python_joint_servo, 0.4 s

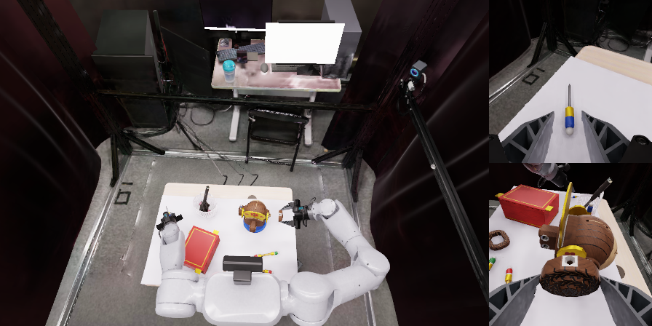R joints -44 -29 18 -78 38 -13 56, 410 -174 243, 11 81 -58, 99 -6 11, 58. L joints -88 73 83 -69 -28 17 15, 460 445 70, 69 38 -62, 48 -87 0, 28. Camera -105 -16 1518, 54 3 -84, 4 -100 -1
right.servo_j([-0.765, -0.500, 0.319, -1.356, 0.664, -0.234, 0.981])
right.gripper.move(0.058)
left.servo_j([-1.544, 1.269, 1.451, -1.205, -0.494, 0.299, 0.268])
left.gripper.move(0.028)

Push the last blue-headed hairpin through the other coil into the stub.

right.servo_j([-0.779, -0.567, 0.312, -1.243, 0.689, -0.248, 0.995])
right.gripper.move(0.016)
